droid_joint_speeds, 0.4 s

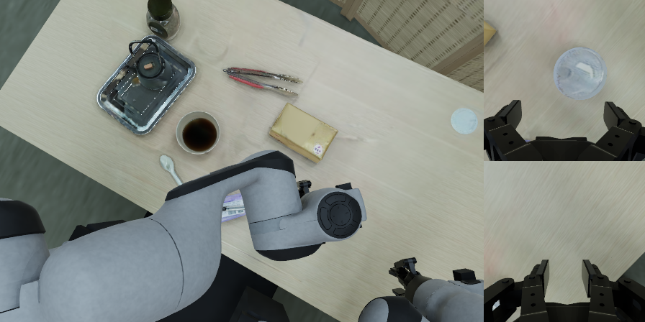R joints 2 -28 -34 -161 -20 136 -5, 316 -419 191, 2 2 -100, -81 -59 -3, 35. L joints -43 15 -6 -125 1 141 -44, 364 -179 141, 0 -3 -100, -77 -64 2, 85. Camera 312 -34 1001, 11 5 -99, 45 -89 0

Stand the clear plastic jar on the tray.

[0.01, 0.07, -0.07, 0.09, 0.03, -0.01, -0.09, 0.59, -0.04, 0.06, -0.01, 0.08, 0.00, -0.02, -0.05, 0.00]
